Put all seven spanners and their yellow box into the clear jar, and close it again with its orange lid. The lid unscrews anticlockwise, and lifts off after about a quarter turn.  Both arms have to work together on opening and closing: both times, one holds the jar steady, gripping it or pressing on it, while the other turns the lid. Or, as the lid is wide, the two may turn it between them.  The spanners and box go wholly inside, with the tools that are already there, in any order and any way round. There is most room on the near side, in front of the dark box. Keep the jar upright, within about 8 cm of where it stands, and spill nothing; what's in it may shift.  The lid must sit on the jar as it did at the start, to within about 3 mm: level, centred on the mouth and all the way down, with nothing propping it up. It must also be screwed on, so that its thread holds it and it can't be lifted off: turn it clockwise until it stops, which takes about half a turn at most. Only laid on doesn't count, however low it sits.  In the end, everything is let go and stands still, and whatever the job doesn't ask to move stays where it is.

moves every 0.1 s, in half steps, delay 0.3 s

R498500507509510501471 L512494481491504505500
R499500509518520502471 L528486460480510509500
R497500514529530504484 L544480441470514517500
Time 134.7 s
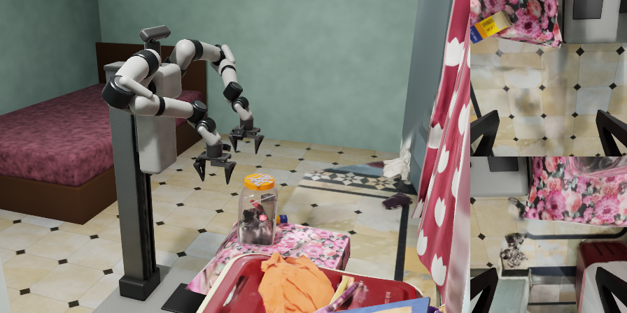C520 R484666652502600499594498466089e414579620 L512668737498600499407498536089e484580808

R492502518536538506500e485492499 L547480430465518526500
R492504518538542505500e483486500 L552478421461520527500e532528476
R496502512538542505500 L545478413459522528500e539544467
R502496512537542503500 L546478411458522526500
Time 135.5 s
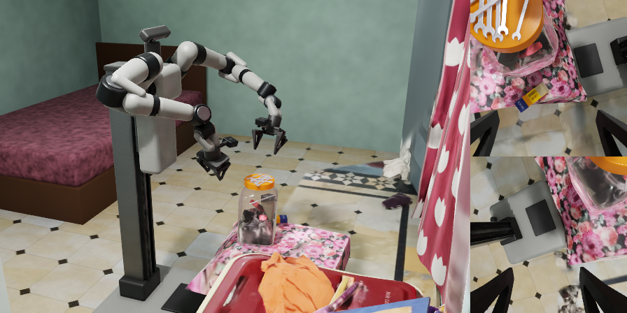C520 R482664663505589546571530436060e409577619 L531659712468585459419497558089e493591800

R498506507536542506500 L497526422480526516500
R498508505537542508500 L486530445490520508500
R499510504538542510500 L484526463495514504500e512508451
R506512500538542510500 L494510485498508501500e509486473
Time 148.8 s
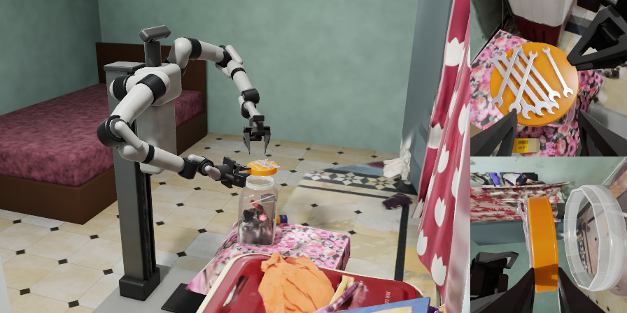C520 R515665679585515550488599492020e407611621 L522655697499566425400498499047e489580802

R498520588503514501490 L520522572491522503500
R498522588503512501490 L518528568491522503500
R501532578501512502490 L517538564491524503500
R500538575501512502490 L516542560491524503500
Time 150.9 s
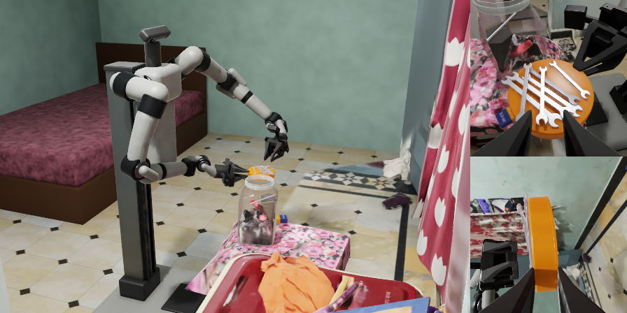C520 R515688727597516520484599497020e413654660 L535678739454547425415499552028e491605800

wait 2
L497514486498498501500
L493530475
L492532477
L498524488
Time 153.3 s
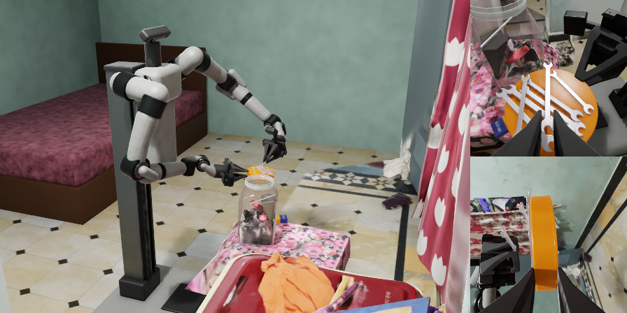C520 R515688728596516521484599498020e413654661 L533678736452546425415500553010e491605800

L503496497
L503496497
hold
hold
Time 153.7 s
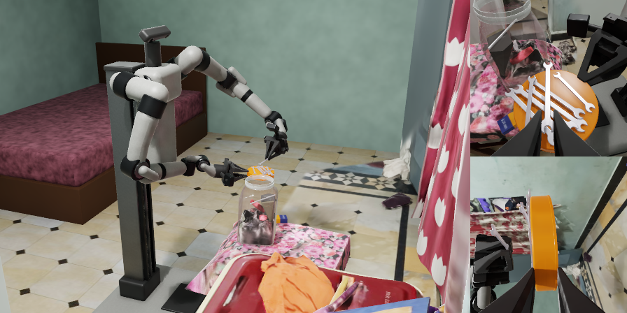C520 R515688728596516521484599498020e413654661 L534676737454546425415500552010e491603801

hold
L497482480509502495490
L494466462517506487490
L496438437526514473490
L503422422532514465490
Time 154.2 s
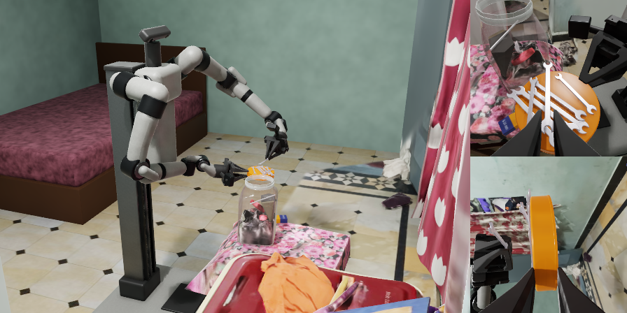C520 R515688728596516521484599498020e413654661 L534676736454546424414499551010e491602801

L500418413535516462490
L497428411537516463490
L495436406539518462490
L491438395537520461490
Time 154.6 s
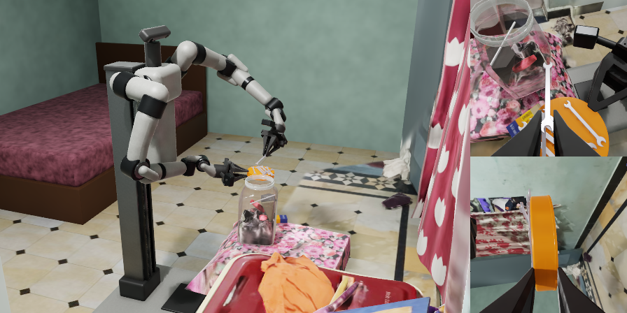C520 R515688728596516521484599498020e413654661 L531666722458567439418501558010e492588800

L488452392537520463490
L489464393539520462490
L481490396541522466490
L478512399537520467490
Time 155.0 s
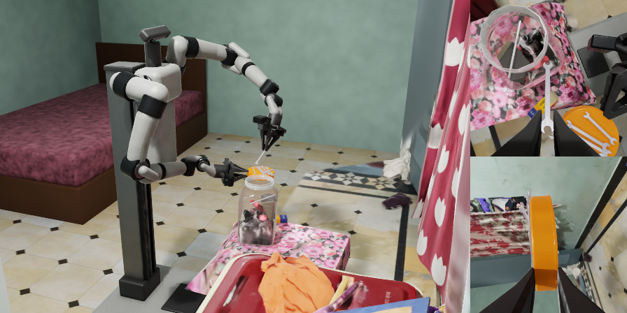C520 R515688728596516521484599498020e413654661 L529655703472590465425502566010e496576790

L483548423527514475490e521528390
L482574445520512484490e515548413
L487592477513504495490
L488594491508502499490
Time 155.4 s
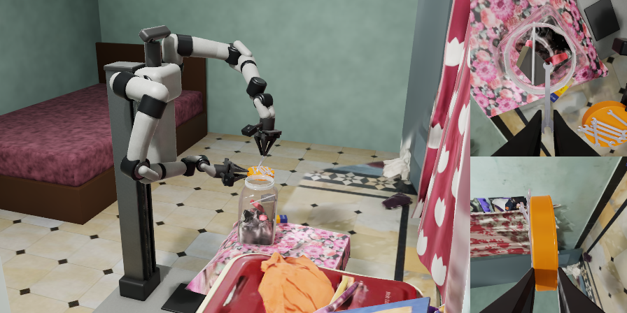C520 R515688728596516521484599498020e413654661 L526654683493599492434501575010e502574768

L495586493
L497586492
L493574492
L493564494
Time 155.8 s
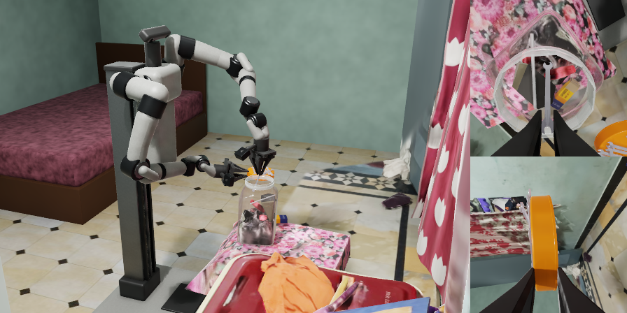C520 R515688728596516521484599498020e413654661 L524672678497600500436498577010e504584756

L498544494
L501532496
L501514496499502498514
L503504497499502498507
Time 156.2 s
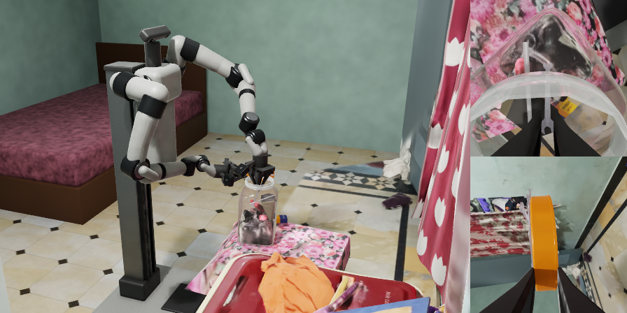C520 R515689728596516521484599498020e413654661 L523686678497600501435498576010e504592753

L504500499499502498505
L503500497
L504500499
L506500498
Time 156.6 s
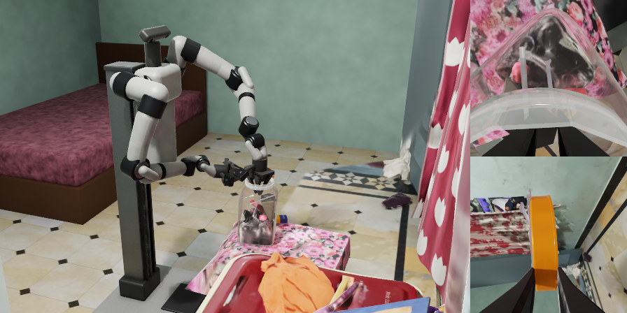C520 R515689728596516521484599498020e413654661 L522689678497600501435498576018e504595752

hold
hold
hold
hold
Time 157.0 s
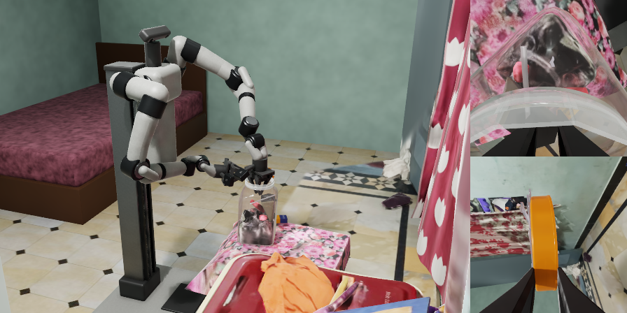C520 R515689728596516521484599498020e413654661 L523689678498600501436498577018e504595752

L503480501
L503460501
L504432505
L511414513499496504500
L518410525494494507500
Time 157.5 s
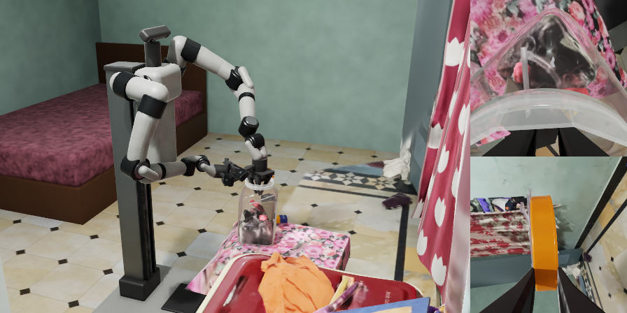C520 R515689728596516521484599498020e413654661 L522688677498600500437499577018e504593753

L518414538491494510500
L522440566484490521500
L528458581476488528500
L533496601471484532500
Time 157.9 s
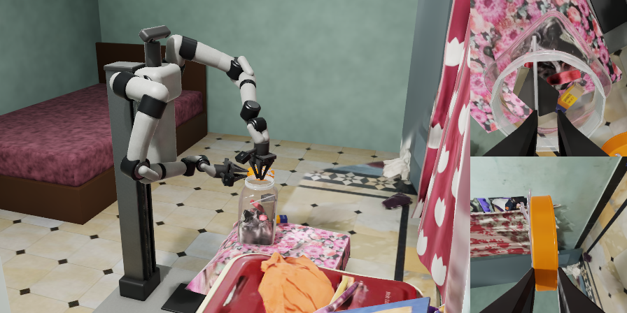C520 R515689728596516521484599498020e413654661 L524672679496600496436500577018e504585760

L528528605468482535500
L521542603467482538505
L525542602466482536505
L528538599466482536500
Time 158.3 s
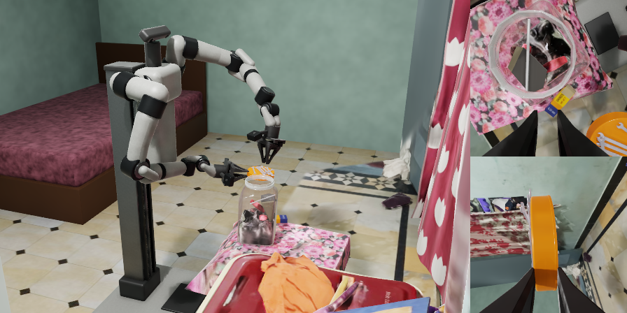C520 R515689728596516521484599498020e413654661 L530664693479595476432503573018e501583779

L523540598467482538500
L517542598465484538500
L514542597465486538500
L512538585472488534500
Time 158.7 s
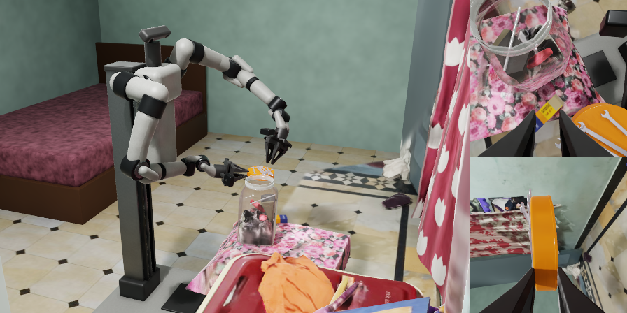C520 R515689728596516521484599498020e413654661 L535671711461577450424503564021e497592792

L508532567476490528500
L502518533479496518500
L502512518484498514500
L498504507492500507500
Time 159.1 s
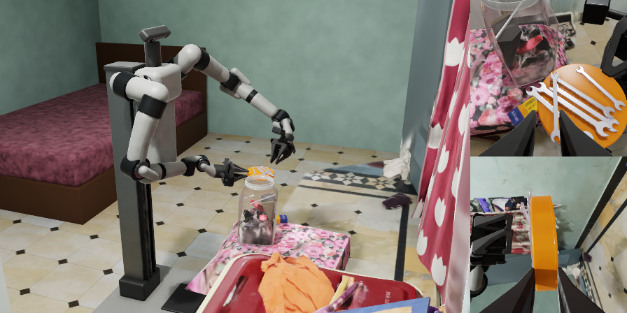C520 R515689728596516521484599498020e413654661 L540679732453555431417498555021e495605795

L497498499
L499494496
L501494497
L502494499
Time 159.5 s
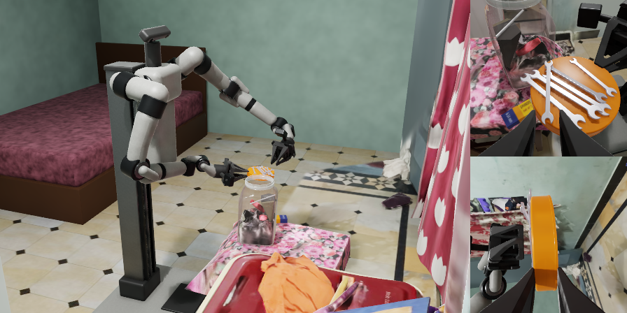C520 R515689728596516521484599498020e413654661 L541681736450545426416496554021e494613793

L502494499
hold
hold
hold
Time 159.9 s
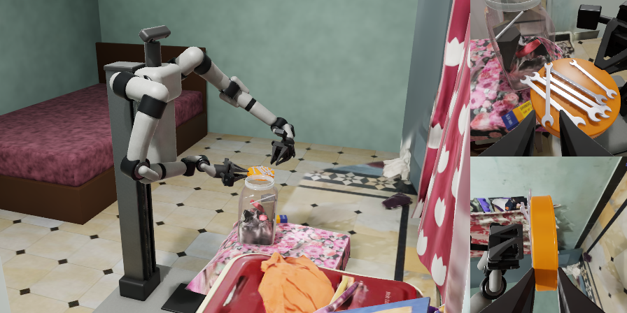C520 R515689728596516521484599498020e413654661 L541681735450544426416497554021e494613793

hold
L490512491499502503500
L483524483499502504500
L486528484
L492530496
L497524503
L499516504
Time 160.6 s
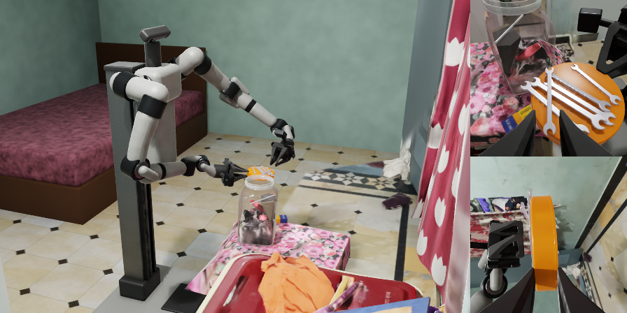C520 R515689728596516521484599498020e413654661 L539682733449543425417496555021e494614792

L499510503
L497510503
L498508505503500501478
L498508505502500499478
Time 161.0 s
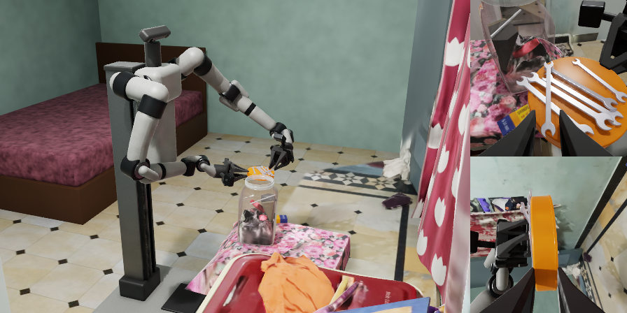C520 R515689728596516521484599498020e413654661 L539685732449542425416496555021e494616790

L498506505502500499490
L499506504502500499490
L499506503503500501490
R500500500501502497490 L499494503
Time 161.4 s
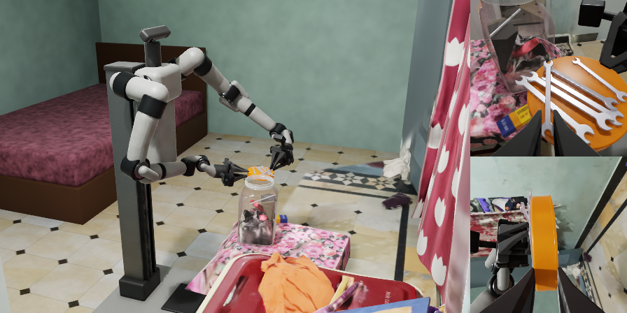C520 R515689728596516521484599498020e413654661 L539686732449542425417496555010e494617790

R500500500500502494490 L499482504
R502496499501502491490 L501456502
R502494499503502490490 L507438502
R502496499502500493490 L516452503
L514480503
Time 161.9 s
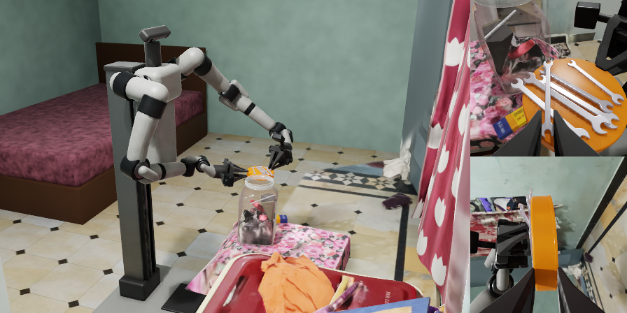C520 R515689728597514521486599498020e413654661 L537684732447542427418495556010e494615791

L506498500
hold
hold
hold
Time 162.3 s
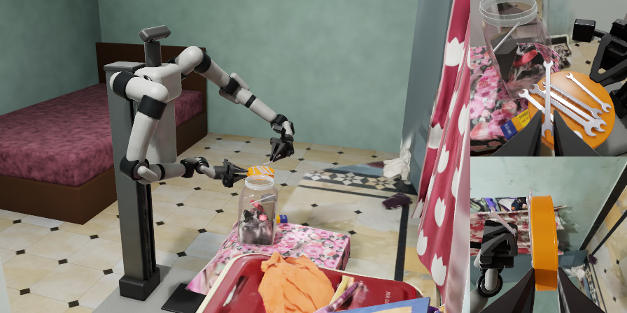C520 R515688728597511520489599498020e412655662 L539677733448544427417497556010e494609795

hold
hold
hold
hold
